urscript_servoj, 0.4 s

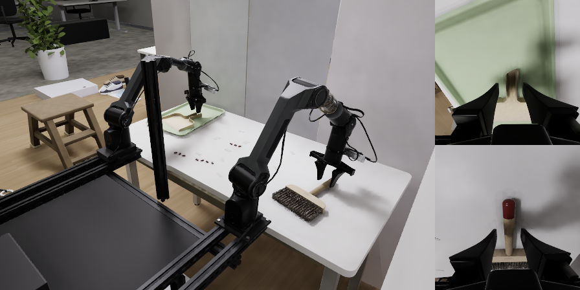R joints -13 124 -81 -2 60 -2, 358 -391 32, -16 2 -99, -16 -99 0, 46. L joints 9 139 -114 -1 67 19, 483 380 48, 2 0 -100, -18 -98 0, 45. Camera -579 -717 688, 65 58 -49, 67 -75 0
servoj([-0.2229, 2.1632, -1.4177, -0.0337, 1.0486, -0.0416]) # right
rq_move(137) # right
servoj([0.1555, 2.4323, -1.9839, -0.0123, 1.1694, 0.3388]) # left
rq_move(139) # left

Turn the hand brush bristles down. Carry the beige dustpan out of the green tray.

servoj([-0.2244, 2.2040, -1.3876, -0.0368, 0.9733, -0.0406]) # right
rq_move(145) # right
servoj([0.1524, 2.4802, -1.9563, -0.0095, 1.1063, 0.3458]) # left
rq_move(145) # left
